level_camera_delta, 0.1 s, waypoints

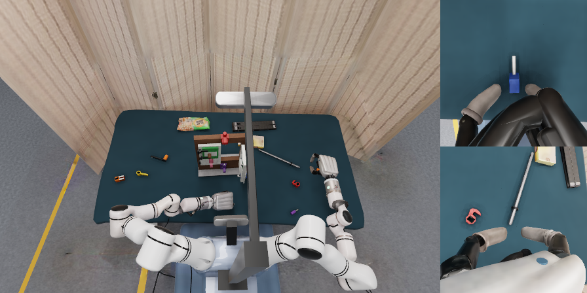R 450 1077 540, -30 85 44, 15 -41 90, 19, tips 14 96 115, 4 117 149, -8 78 94, -25 82 77, -43 76 77. L 21 1218 392, 0 100 1, 100 0 2, 29, tips 20 94 119, 44 119 142, 34 75 79, 51 74 70, 61 80 51. Camera 1255, 0 86 51, 100 0 0

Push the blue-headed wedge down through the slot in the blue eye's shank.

R501500500500500501505t500500499i500499500l500500500 L501506500499500500498t500500500i500500500
